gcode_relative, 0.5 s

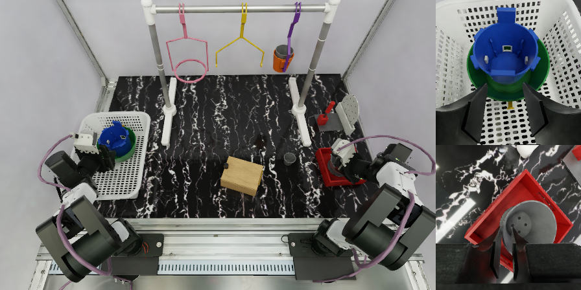R 246 -400 70, 61 37 -70, 71 -65 27, 14. L 299 426 101, 94 -10 -34, -11 -99 0, 50. Camera -119 10 850, 51 2 -86, 0 -100 -2

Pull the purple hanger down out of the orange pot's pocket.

T1 G91 G1 X16.3 Y10.8 Z58.1 A1.7 B-2.3 C-2.4 S40.2
T2 G91 G1 X-0.1 Y0.3 Z43.1 A0.0 B0.0 C0.0 S50.1
